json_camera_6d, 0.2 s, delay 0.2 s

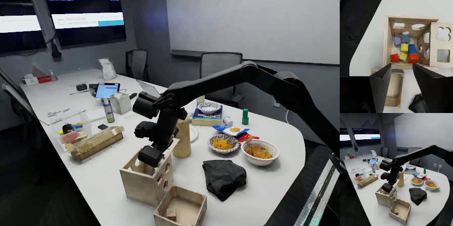R -47 151 615, -26 81 52, 36 -42 83, 39. Camera 575, -10 -90 -42
{"arm": {"position": [-0.047, 0.151, 0.615], "rotation": [-0.896, -0.405, 0.183, 0.360, -0.421, 0.833], "gripper": 0.039}}

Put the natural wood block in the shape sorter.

{"arm": {"position": [-0.035, 0.144, 0.588], "rotation": [-0.895, -0.404, 0.188, 0.365, -0.422, 0.830], "gripper": 0.039}}
